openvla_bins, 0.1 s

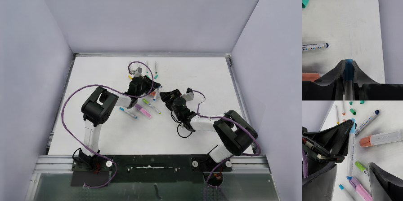R 79 -24 992, -25 -64 73, 50 55 66, 46. L 37 -97 1066, 61 -49 62, 52 -34 -78, 11. Camera 954, 1 -50 -87

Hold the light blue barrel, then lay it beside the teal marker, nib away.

128 128 128 128 128 128 129 128 128 128 128 128 128 0
